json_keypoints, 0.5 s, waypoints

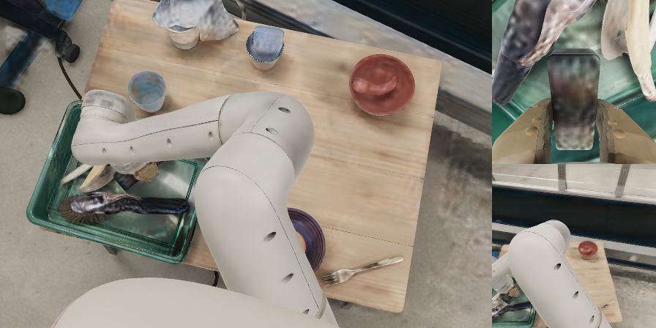R 488 302 54, 11 -9 -99, 60 80 -1, 47. Camera 146 10 1307, 30 6 -95, 20 -98 0
{"arm": {"points": [475.0, 312.3, 172.9, 467.6, 274.8, 54.3, 508.1, 328.6, 53.9]}}

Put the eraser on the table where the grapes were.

{"arm": {"points": [476.7, 313.5, 185.6, 482.1, 294.1, 66.7, 496.5, 313.2, 66.7]}}
